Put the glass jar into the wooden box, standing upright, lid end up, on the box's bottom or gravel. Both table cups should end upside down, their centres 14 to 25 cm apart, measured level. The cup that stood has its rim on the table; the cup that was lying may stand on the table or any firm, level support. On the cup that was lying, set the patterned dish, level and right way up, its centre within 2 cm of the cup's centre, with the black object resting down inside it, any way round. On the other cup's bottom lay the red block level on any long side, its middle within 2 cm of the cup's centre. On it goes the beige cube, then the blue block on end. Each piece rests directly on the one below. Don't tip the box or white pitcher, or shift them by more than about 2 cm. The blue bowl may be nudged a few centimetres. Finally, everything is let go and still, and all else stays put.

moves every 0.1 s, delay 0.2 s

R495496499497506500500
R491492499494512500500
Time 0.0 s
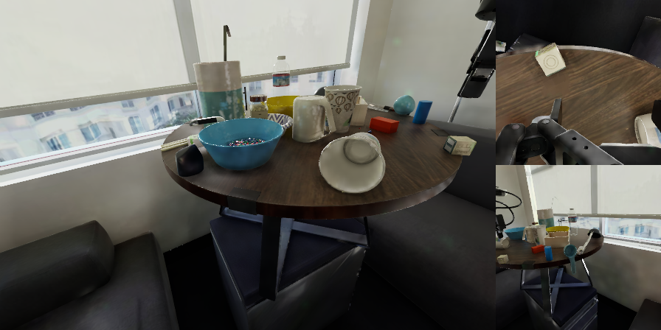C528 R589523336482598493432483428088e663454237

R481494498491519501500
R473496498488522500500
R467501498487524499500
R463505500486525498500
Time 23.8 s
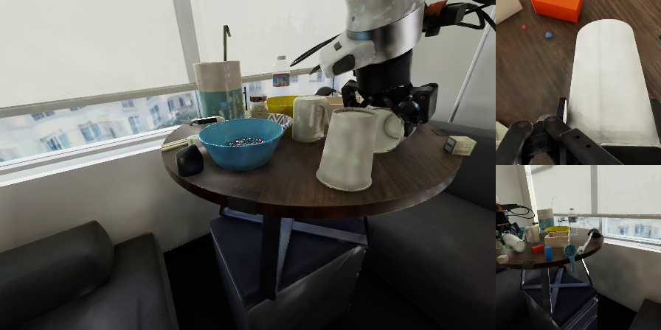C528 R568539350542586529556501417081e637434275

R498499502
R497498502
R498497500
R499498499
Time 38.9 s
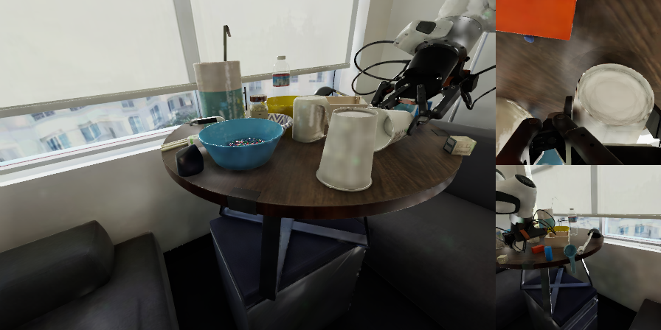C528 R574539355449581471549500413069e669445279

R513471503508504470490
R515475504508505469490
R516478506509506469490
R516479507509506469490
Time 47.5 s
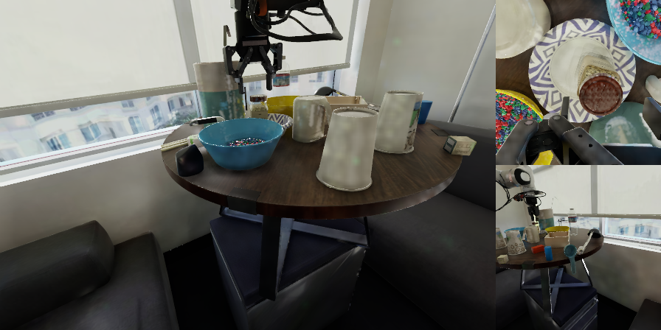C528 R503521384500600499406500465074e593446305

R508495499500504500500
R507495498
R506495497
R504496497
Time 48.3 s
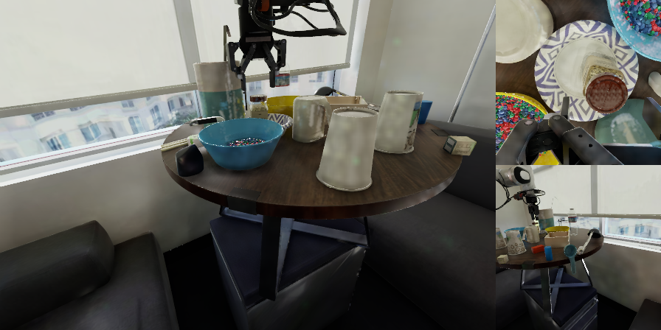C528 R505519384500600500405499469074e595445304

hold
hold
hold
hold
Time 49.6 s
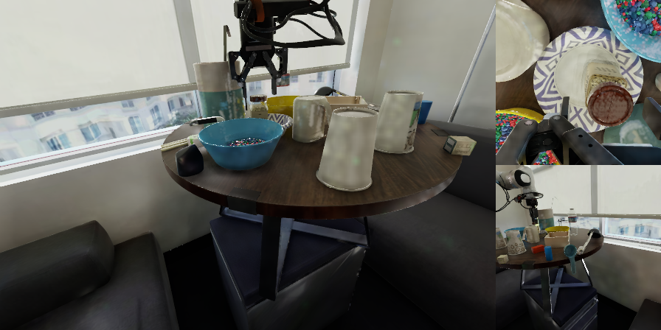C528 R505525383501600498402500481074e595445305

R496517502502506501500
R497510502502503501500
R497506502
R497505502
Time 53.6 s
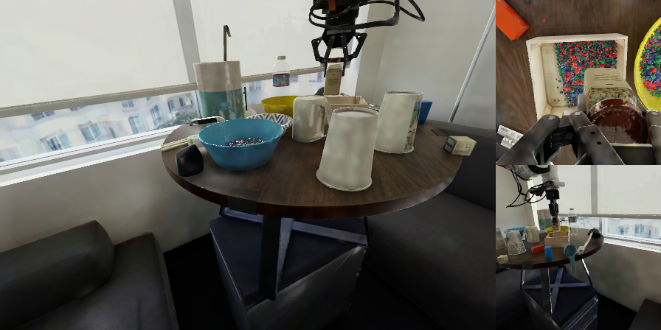C528 R564516412501600499409501540045e613439303

R506521496
R501519495
R500514496
R499510498
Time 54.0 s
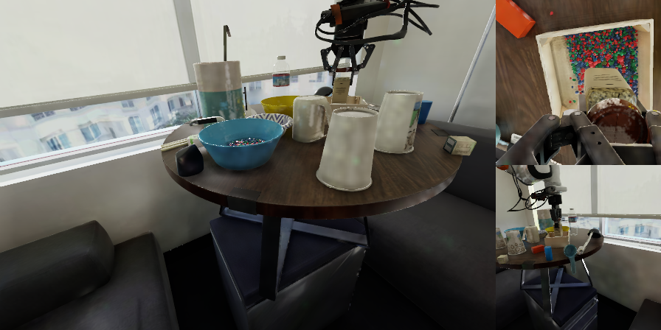C528 R570524413501600499412501547045e615438303

R499507499
R498505499
R498502500
R498502500
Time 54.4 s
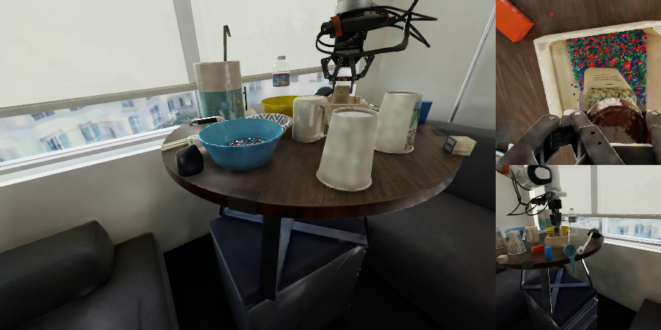C528 R570530412501600500412501547045e615438303

R497502501
R497503501
R497502501
R497500501
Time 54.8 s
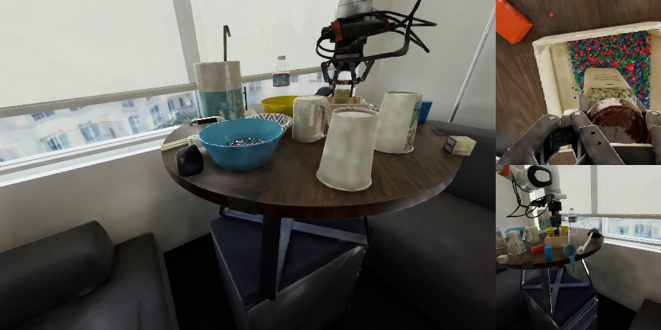C528 R571532412501600500412501547045e615438303

R497500501
R497500501
R497499501
R497499500
R498500500
hold
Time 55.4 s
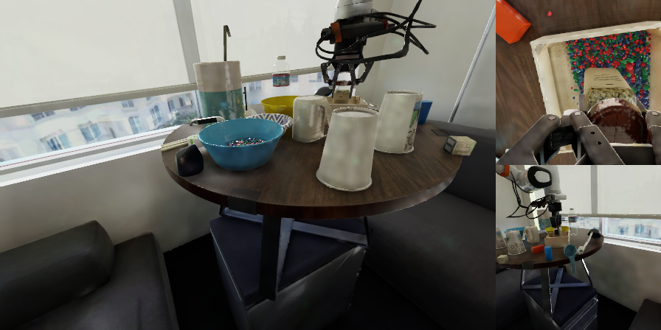C528 R570532412500600500412500547045e615438303

hold
hold
hold
R501499501499500500529
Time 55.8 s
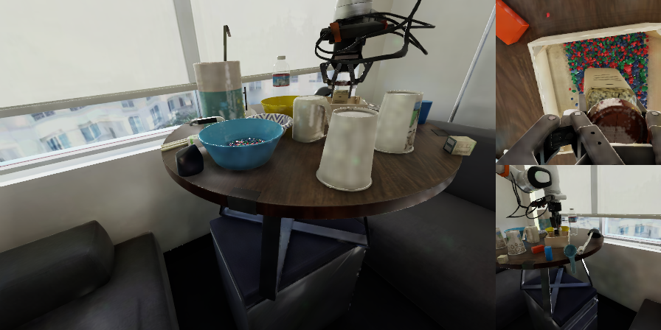C528 R570532412500600501412500547045e615438303

R501499501499500500529
R501488501499500500529
R500476500499500500521
R498463498499500500513
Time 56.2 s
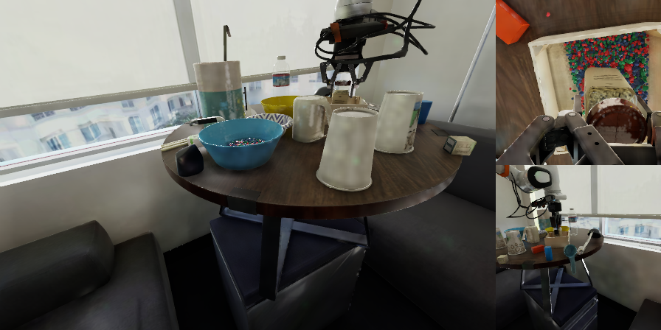C528 R570532412500600500412500547057e615438303

R497453495
R489457483500502501500
R482463473502503502500
R476473463503504502500
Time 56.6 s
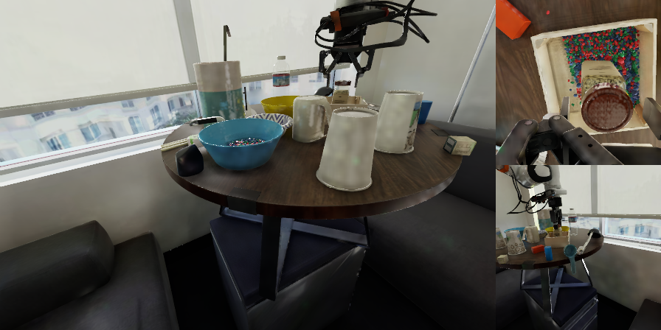C528 R569524413500600501412499548074e615438302

R475480456504505502500
R476486453504505502500
R477490453505505502500
R478492455506505503460
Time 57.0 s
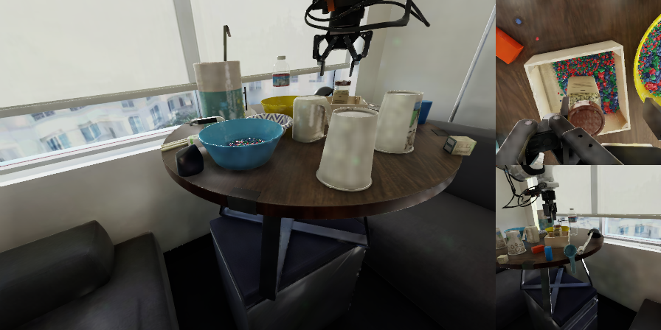C528 R561516406497600504415495552074e618436298

R478494456507505504460
R478495456507506504461
R477496456507506505471
R477498456507506505480
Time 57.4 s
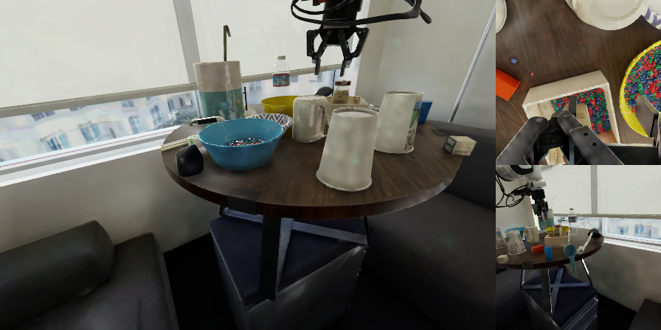C528 R551514395494599508418491557057e623435291

R477499457507506505490
R477501458507506505500
R477502459508507506500
R476503460508508507500
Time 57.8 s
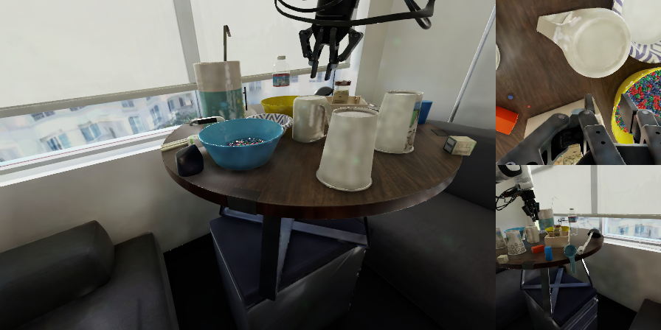C528 R542514384491598515423484561032e628434285

R476505461509508507500
R476508462510509508500
R476511464510509509500
R477517467512511511500
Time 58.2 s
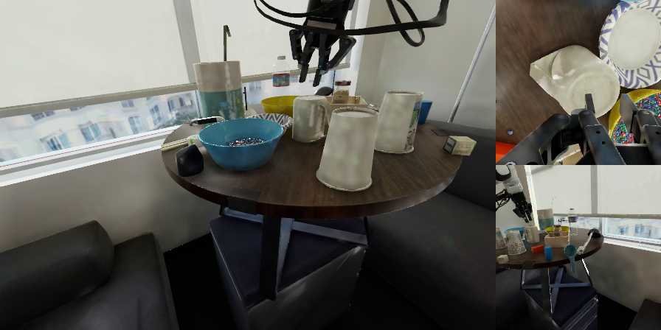C528 R532515373486596523430474566032e630434281

R478521472512512512500
R488517481510509510500
R494519490509509510500
R498518499509509510500
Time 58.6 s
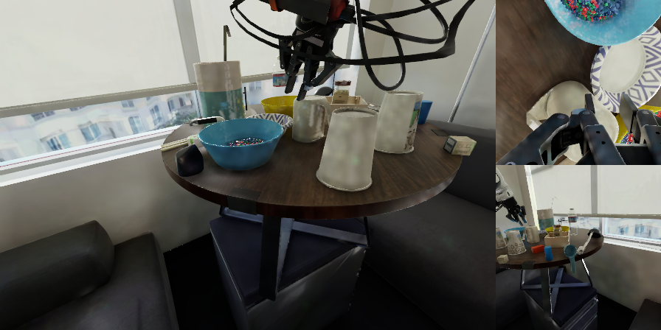C528 R522521364480592535441460570032e631434277

R499518503510509510500
R500515502507506508500
R499513503506505506500
R499511505505504505500
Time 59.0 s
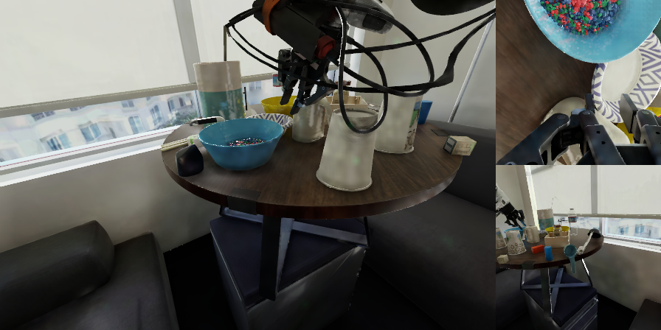C528 R520526364475586545451449571032e629434276

R498509507505503505500
R498510506504502505500
R498509506503502504500
R498509506503502504500
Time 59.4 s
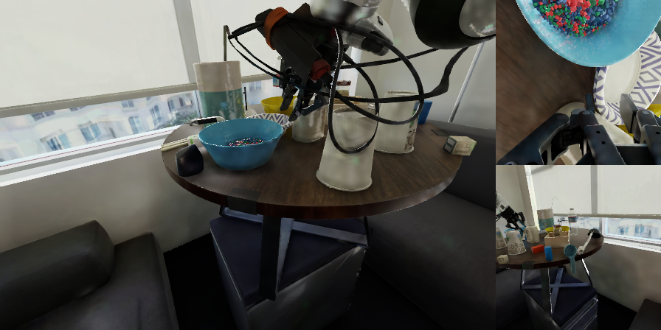C528 R520530365473582550457443570032e627433275

R497508505503502504500
R498507504503501503500
R499505502e492500497
R499502501e494500496
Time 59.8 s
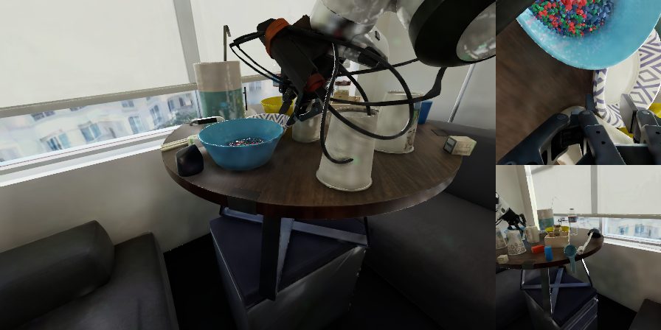C528 R519533367472580553462440570032e625434276

hold
hold
hold
hold
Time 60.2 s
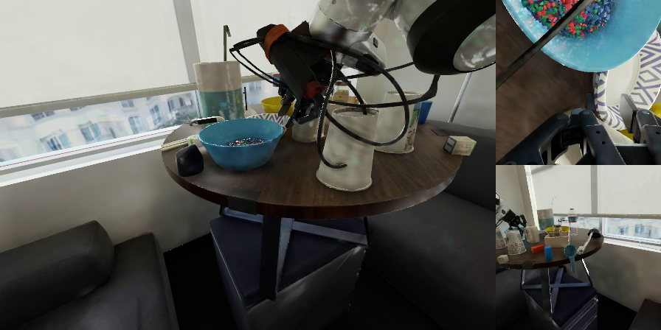C528 R519534367471579554462439569032e623434276

hold
hold
hold
hold
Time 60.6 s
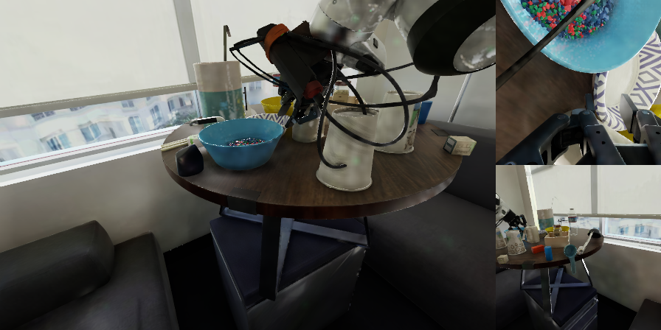C528 R519534367471579554462439569032e623434276

R498508506
R494518513
R492523516
R488527518
R486522517
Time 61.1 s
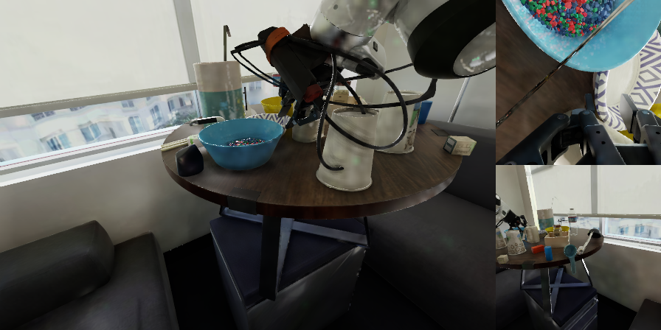C528 R519535368471578555462438569032e622434277

R485516515
R486510513
R487506510
R489503509
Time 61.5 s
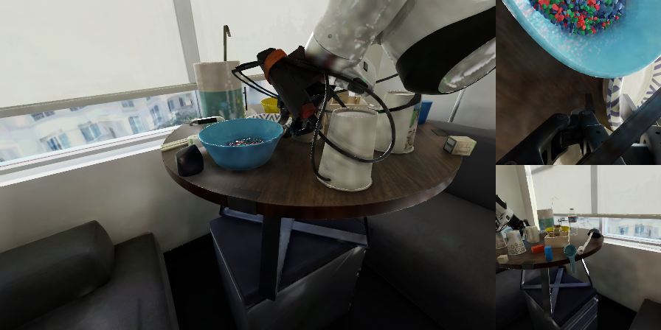C528 R518542371471579554462439569032e618434283

R490502507
R492501507
R492501506
R493501506500500500468
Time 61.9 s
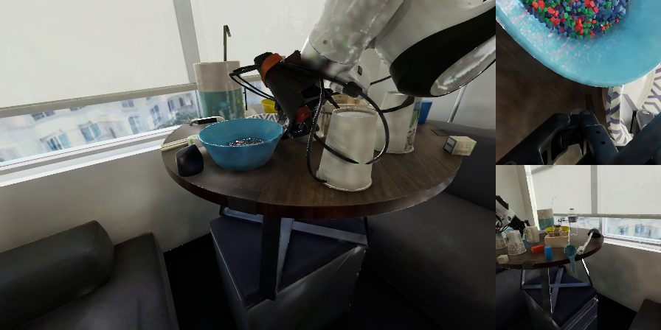C528 R517543372471579554462439569032e617434285

R493500506500500501468
R494501506500500500471
R495501505500501500481
R496498504504498498488
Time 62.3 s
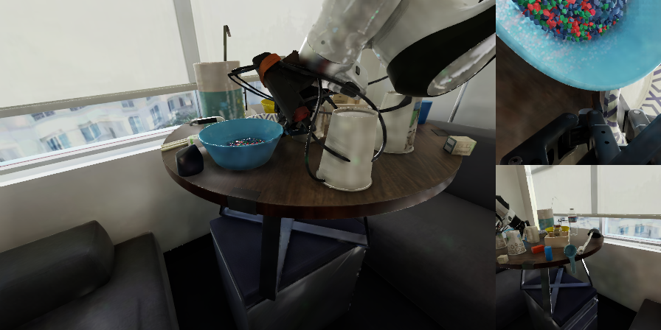C528 R516543373471579554462438569013e616435286

R496495504508496495488
R498492503511495491488
R498490502513495488490
R499488501514497486490
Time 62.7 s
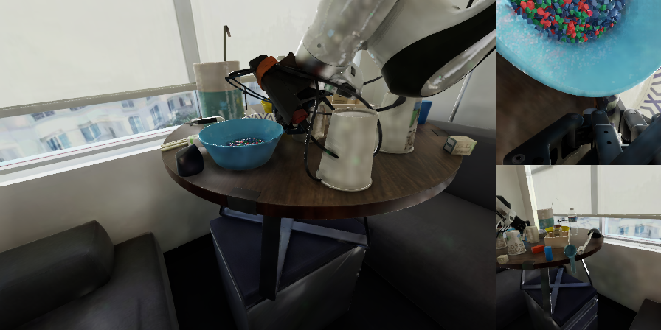C528 R515543374471578556457437565013e615435287

R500486500513498485490
R503485501512499484490
R504484502510499483490
R506483504508500482490
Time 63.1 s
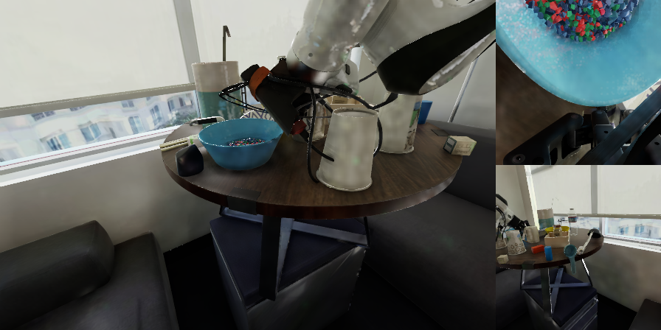C528 R515541375479574564446437556013e614435286

R507483505506500482490
R506484504502502485490
R506486503499503487490
R506486502496504491490
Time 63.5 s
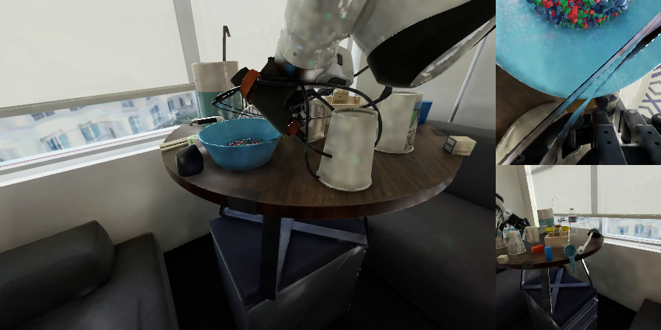C528 R516536377491570571438441551013e613435285

R505485501494504494490
R505484499492504499490e502499487
R505482498490504503490e504498483
R506477499490503507490
